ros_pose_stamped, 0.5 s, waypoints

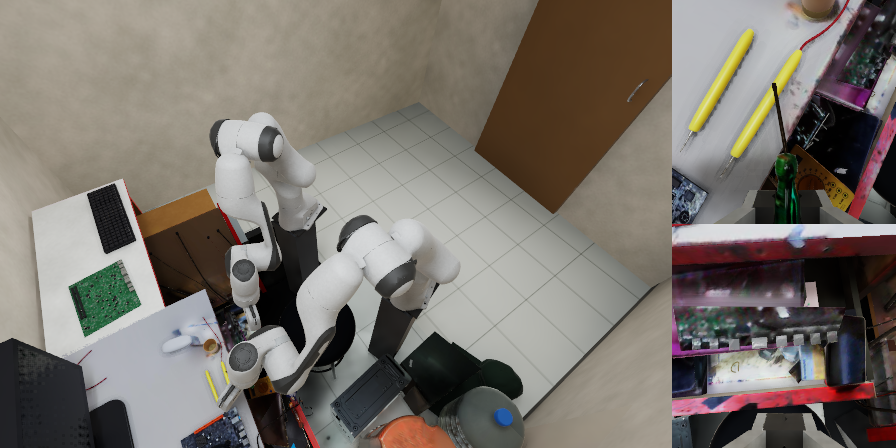R 451 -108 229, 15 -8 -99, -43 -90 1, 0. L 622 75 279, 12 -16 -98, -98 -14 -10, 12. Camera 624 441 1429, -46 -36 -81, -62 78 0
right_pose: {position: {x: 0.4506, y: -0.1081, z: 0.2294}, orientation: {x: 0.972, y: -0.219, z: 0.080, w: 0.021}}
right_gripper: {position: 0.0000}
left_pose: {position: {x: 0.6219, y: 0.0750, z: 0.2788}, orientation: {x: 0.749, y: -0.655, z: 0.101, w: 0.020}}
left_gripper: {position: 0.0124}

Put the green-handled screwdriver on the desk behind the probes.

right_pose: {position: {x: 0.4505, y: -0.1082, z: 0.2294}, orientation: {x: 0.972, y: -0.219, z: 0.079, w: 0.021}}
left_pose: {position: {x: 0.7202, y: 0.0178, z: 0.2830}, orientation: {x: 0.582, y: -0.806, z: 0.104, w: 0.036}}
left_gripper: {position: 0.0000}
